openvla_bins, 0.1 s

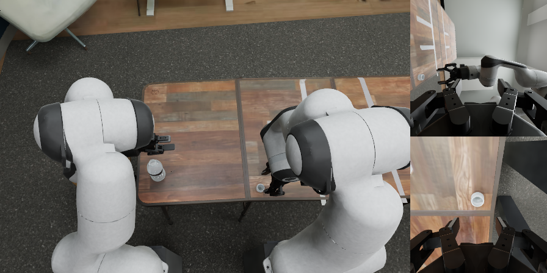R 231 172 1125, -34 39 85, 3 91 -41, 60. L -122 23 998, 99 -8 -8, -10 -41 -90, 60. Camera 1199, -1 -42 -91

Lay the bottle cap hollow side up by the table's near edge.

128 128 128 128 128 128 179 128 128 128 128 128 128 179
